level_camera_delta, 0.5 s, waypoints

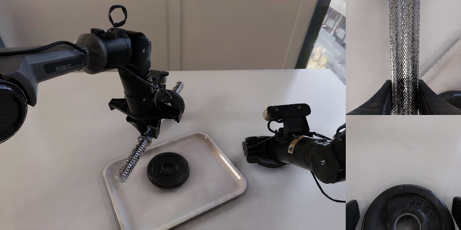R 214 438 418, -12 64 76, 99 2 14, 99. L -60 410 439, 10 99 11, 93 -6 -35, 25. Camera 460, -1 64 77, 100 2 0

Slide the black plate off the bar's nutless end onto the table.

R493456484489525530451 L466487528515545512475
